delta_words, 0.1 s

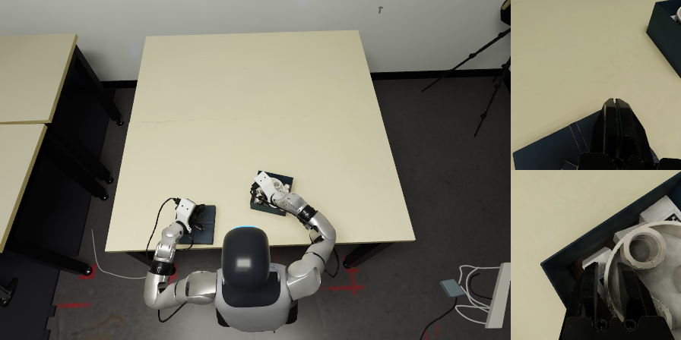R 13 1113 460, -44 78 45, 73 1 68, 17. L -203 1067 399, 48 44 76, 85 -1 -53, 0. Camera 1171, -1 89 46, 100 1 0

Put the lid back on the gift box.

R left 4 down 1 near 2 ccw 1 tipright 1 open 1
